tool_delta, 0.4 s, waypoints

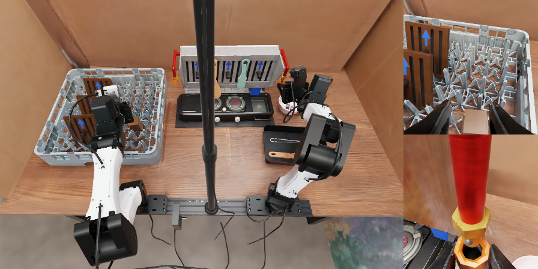R 328 663 639, -32 38 87, 94 1 34, 23. L -304 619 499, -19 42 89, 98 0 21, 30. Camera 880, 0 86 52, 100 1 0

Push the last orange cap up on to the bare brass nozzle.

R560502480501513492485 L500500500499500500499
